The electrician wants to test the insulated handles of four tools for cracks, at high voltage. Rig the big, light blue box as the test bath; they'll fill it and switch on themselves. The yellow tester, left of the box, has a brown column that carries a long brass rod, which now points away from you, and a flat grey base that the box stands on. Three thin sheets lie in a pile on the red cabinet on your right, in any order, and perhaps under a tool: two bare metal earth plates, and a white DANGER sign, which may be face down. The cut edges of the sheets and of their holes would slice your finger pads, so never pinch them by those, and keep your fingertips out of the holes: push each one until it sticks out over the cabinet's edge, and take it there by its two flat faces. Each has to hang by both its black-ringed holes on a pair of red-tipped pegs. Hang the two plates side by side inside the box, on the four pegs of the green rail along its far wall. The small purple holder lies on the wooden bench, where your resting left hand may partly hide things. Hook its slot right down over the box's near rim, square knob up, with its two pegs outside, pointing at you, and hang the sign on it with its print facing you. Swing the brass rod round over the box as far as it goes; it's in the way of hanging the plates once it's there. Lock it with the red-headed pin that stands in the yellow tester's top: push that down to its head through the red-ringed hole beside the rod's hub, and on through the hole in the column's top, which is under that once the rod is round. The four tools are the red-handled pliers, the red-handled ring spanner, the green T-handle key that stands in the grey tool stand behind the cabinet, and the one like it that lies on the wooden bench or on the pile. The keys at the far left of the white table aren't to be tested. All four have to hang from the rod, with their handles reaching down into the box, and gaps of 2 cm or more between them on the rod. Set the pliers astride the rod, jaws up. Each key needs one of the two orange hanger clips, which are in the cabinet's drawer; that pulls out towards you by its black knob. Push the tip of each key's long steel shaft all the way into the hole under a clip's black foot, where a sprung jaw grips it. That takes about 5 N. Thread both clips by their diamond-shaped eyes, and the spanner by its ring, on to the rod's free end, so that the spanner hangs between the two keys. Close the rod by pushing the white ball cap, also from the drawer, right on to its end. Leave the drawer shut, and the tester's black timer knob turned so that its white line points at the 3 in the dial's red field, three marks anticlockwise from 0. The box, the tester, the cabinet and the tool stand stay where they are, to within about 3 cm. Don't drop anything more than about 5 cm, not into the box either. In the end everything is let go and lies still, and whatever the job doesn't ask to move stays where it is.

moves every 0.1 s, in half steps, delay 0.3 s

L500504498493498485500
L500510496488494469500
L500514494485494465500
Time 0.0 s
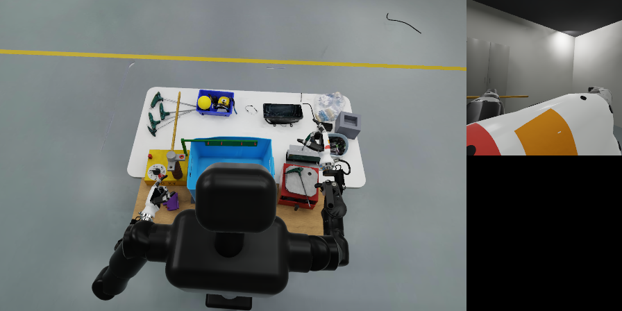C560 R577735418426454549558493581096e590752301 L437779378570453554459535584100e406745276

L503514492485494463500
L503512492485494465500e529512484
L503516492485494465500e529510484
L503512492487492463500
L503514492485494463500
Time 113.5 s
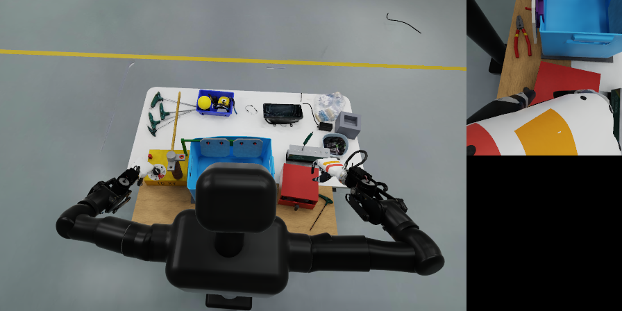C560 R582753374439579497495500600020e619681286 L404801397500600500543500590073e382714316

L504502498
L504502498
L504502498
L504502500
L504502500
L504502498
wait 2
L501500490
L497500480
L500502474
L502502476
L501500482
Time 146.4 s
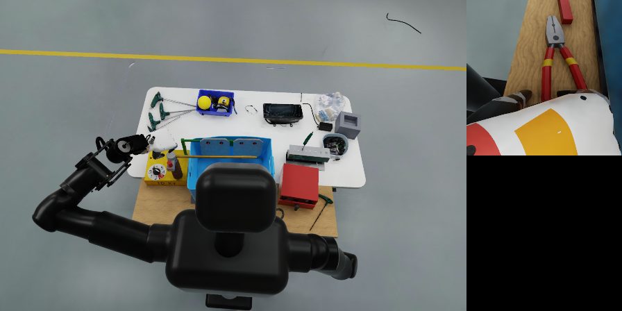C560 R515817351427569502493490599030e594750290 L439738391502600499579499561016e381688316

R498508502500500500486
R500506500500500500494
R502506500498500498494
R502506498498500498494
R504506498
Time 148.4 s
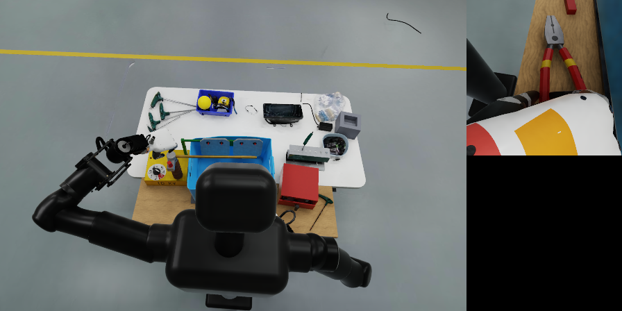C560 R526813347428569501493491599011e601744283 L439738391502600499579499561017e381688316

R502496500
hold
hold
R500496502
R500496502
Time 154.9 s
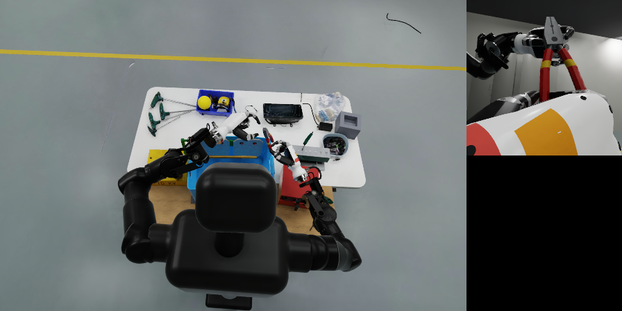C560 R540738398416448515523491597010e596748297 L527715404596527492517466593035e420722352

R493494510e483510507
R496498504e486510501
hold
R496504500
R496502500
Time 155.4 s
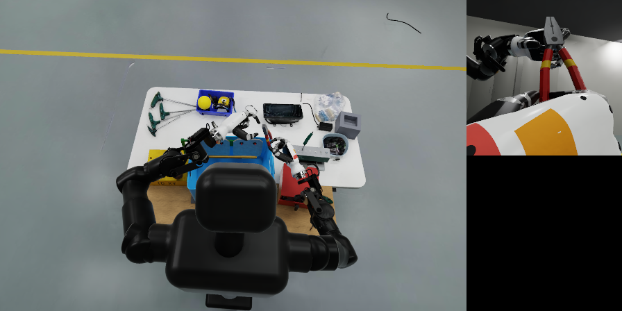C560 R539737401417446514523490597010e594749299 L526714405596527492517466592035e419720353

hold
hold
hold
hold
hold
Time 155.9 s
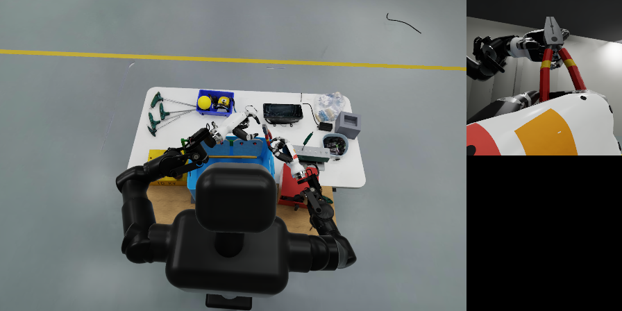C560 R539737401417446514523491597010e594750299 L526714404596527492517466592035e419719353

L512504497
L522508496500498498500
L524506496
L522506496500498498500
L518506497
L516504495500498500500e509488509
L512504499e507484509
L512500499500498498500
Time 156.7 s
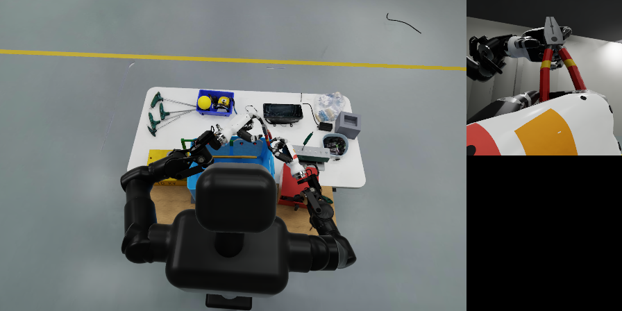C560 R539737401417446514523491597010e594750299 L531716404596526494515465592035e422720354

L510502501
L508504499500498500487
L504504500500498500487e502486506
L504502498500500500470e498482506
L502498500502502502474
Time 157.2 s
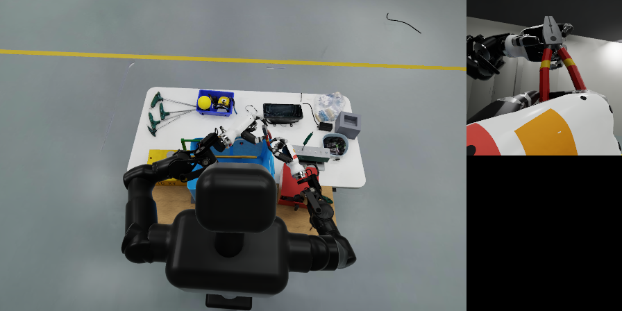C560 R539737401417446514523491597010e594750299 L533716403597525495513465593035e424719355

L502498502500500500479
L500500502500500500479
L500500500500500500479
hold
hold
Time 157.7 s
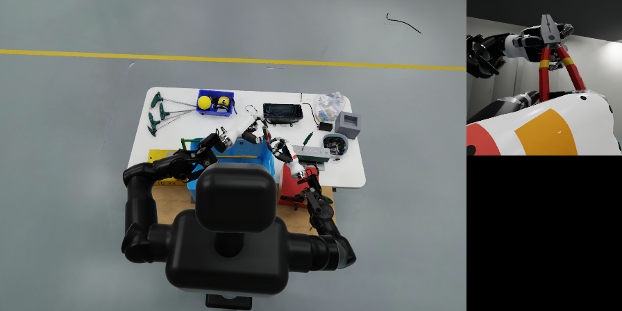C560 R538737401417446514522491597010e594750299 L534717403597525496513465593027e424717356

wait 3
R504502500500500502518
R508502499500500502518
R506502498500500500515
R502504498500500498512
R512512497500500500507
R520518495
R522520496
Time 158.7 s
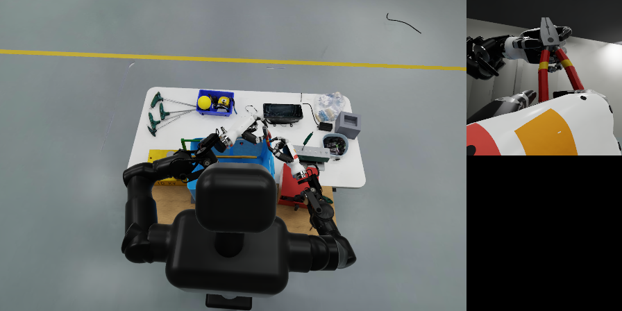C560 R539737401418445514523491597021e594750299 L534717403597525496513465593027e424717356

R514512497
R510510499
R512510497e492506493
R514512497e490508493
R512514497
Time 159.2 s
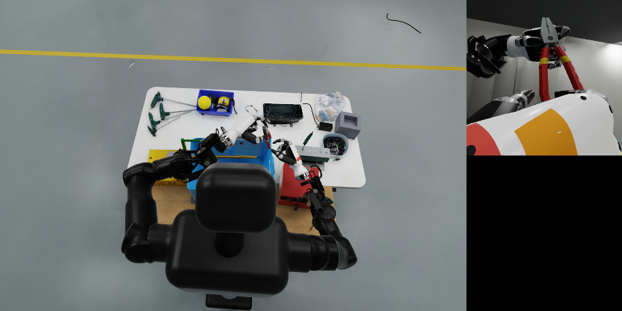C560 R543739400418444514523491597024e594750298 L534717403597525496513465593027e424717356

R510512497
R508510499
R504508498
R502504498
hold
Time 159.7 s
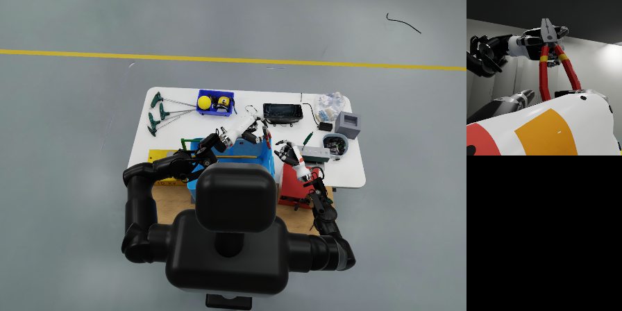C560 R546741400418444514523491597024e593750298 L534717403597525496513465593027e424717356

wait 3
R515510493498502494500 L470500498496498504490
R531516486497504490500 L440498496493498508490
R539518485495506488500 L424496498493496508490
R525512490497504492500 L450502502496496506490
R525510488497506488500 L450504500496498506490e455466487
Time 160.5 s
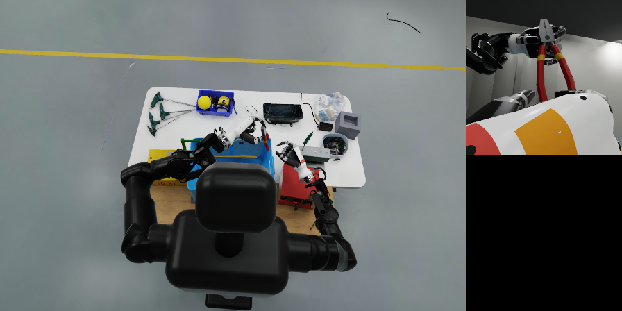C560 R548743399417447515524491597024e594750296 L531717402596527495514467593027e421716355

R531510482493510481500e513490461 L436502493493500508490e443456480
R538512477492512477500e517484453 L422492502495496510490
R523506484495508488500 L450494502498496506490
R523508486495508488500 L450498500498496506490
R531510482493510481500 L436502493494498506490e450464466
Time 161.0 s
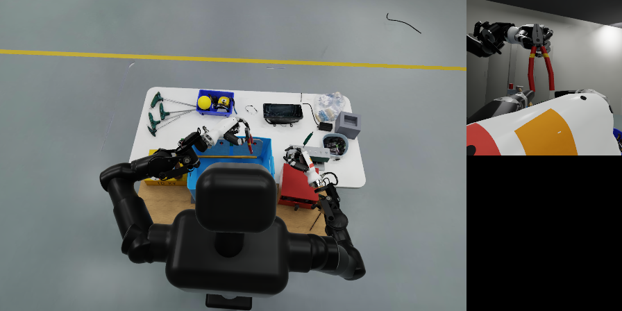C560 R556746395412459523529492595024e599746289 L516717401594532494515474596027e408709351

R538512477492510477500 L422504498493496508490e443456458
R523508484495506486500 L448496504498496506490
R523508486495508486500 L450498502498498506490
R532510480493510481500 L438504495493500508490
R538510477491510479500 L422506498493496508490
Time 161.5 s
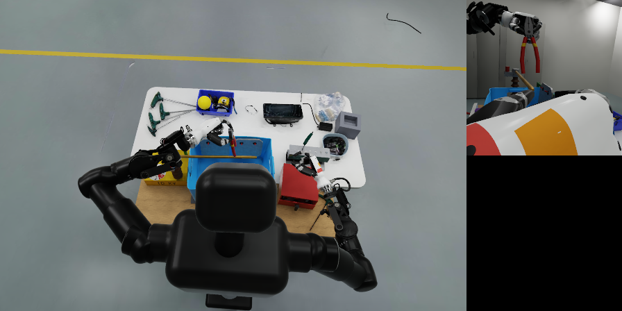C560 R564748390409473532535492593024e604741280 L501718400593537494514480597027e397702343

R523508486495506488500 L450504500496496506490
R523508486495508486500 L450508500496496506490e478474468
R529510482493510481500 L442510498493500508490e475470462
R530510480493508481500 L436504501495498508490
R523508484495508486500 L448502504498496506490
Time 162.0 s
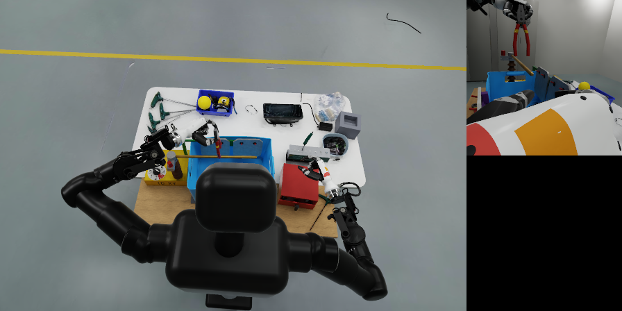C560 R571750386409488540541491591024e607735274 L488719398591542493514486598027e389697335

R521508486495508488500 L462516501498498504490
R519508485495506490500 L474522500498498502490
R519506489497504490500 L480524501
R515504491497504492500 L486518501498498502490
R511504493496504494500 L488516501
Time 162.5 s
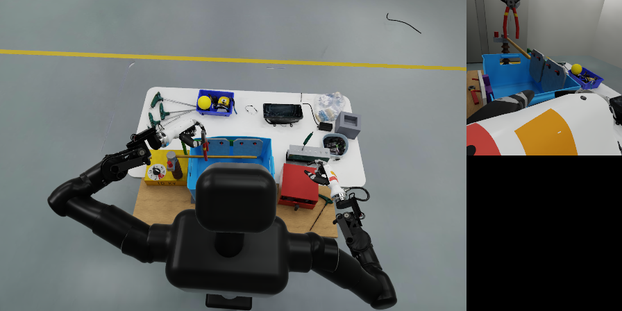C560 R578752382411502546546489588024e609729268 L476721398588546492515490598027e385693327

R508504495498504494500 L488514501498500502490
R510502495498504494500 L490514499
R508502495 L490512499
R508502495498502496500 L490512499
R508502497 L492510501498498502490
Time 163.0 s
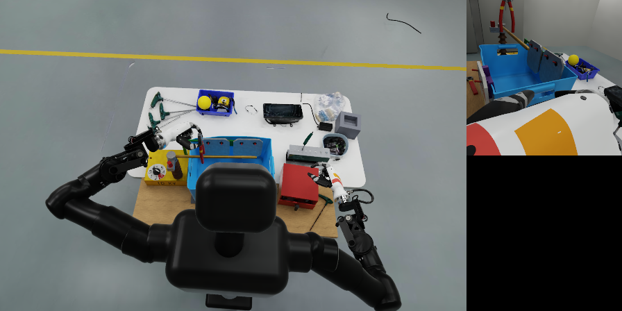C560 R581753380413509549548488587024e610726266 L473725398588547491514491599027e384693325

R504502498 L496506502
hold
hold
hold
L500526500
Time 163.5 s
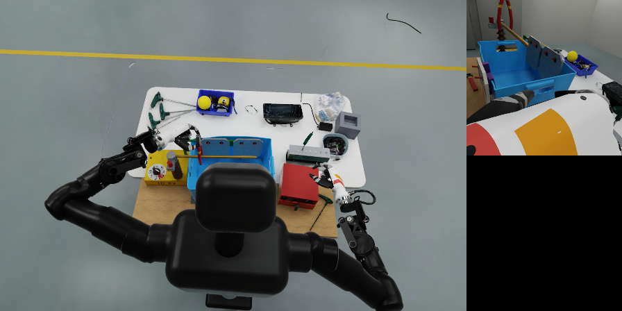C560 R582753379414511550549488586024e610724265 L471727398587548492514492599027e383693325

L500550500
L500564498
L500560498
L502540498
L502532498
L502530500
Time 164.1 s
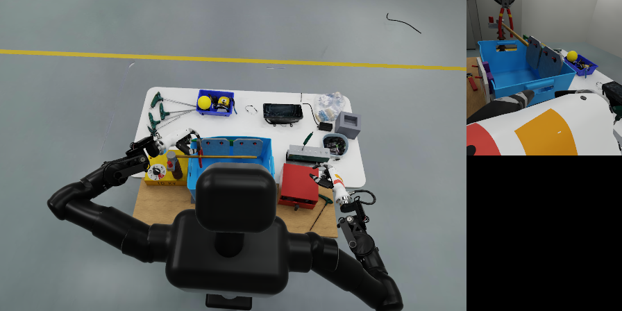C560 R582753379414512550549488586024e610724265 L471736398587548492514492599027e384695325

L500532498
L500526498
L500520498
L502516500
L502514500
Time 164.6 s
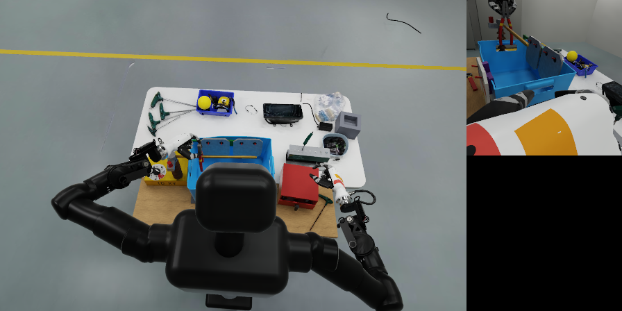C560 R582753379414512550549488586024e610724265 L471744398587548492514492599027e384699326

L502512498
L500512498
L500514500
L500516498
L502510498
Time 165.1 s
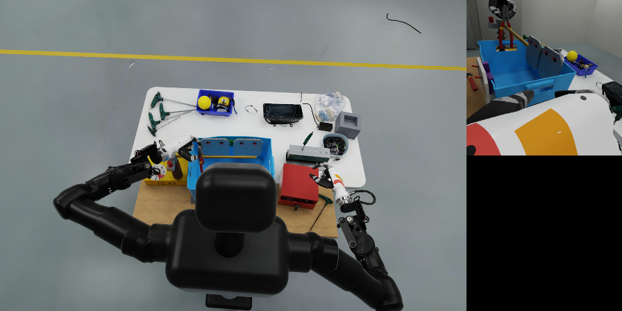C560 R582753379414512550549488586024e610724265 L471747398587548492513492599027e384700327

L502506496
L502506496
L500504496
L500504496
L500504496
L500504496
L500504496
L500504498
L500504498
L500504498
L500504498
L500502498
L502502498
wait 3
R516516479495502486500 L498500500500502500519
R531532460492502473500 L496498502500502500519
R527530464491502479500 L496498502500500500514
R527530464491502479500 L495492510502498498514
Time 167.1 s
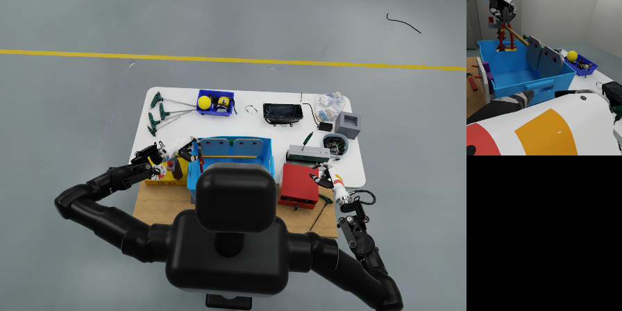C560 R583754379415514550549487586024e610723264 L471749398588548492513492599027e385701327

R531534456490502473500 L495492510502498498512
R527528462491502479500 L495492510502498500507
R526534468491502479505 L483478509
R530544468488504475505 L469464512
R526536474489504481500 L471468512
